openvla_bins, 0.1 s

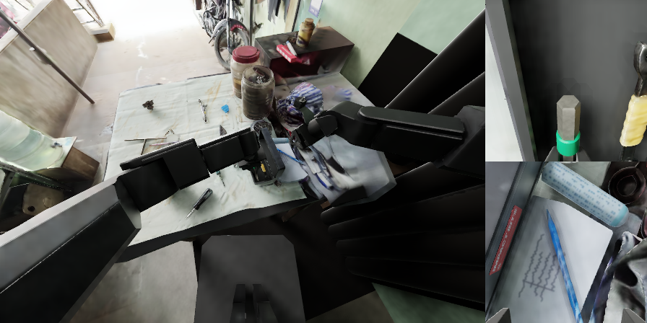R 196 -83 539, -24 15 96, 81 -51 28, 56. L 49 34 619, 23 62 75, 95 -30 -5, 8. Base. Camera 580, -1 -50 -87

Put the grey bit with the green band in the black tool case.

128 128 128 128 128 128 147 128 129 130 128 128 128 0 128 128 128
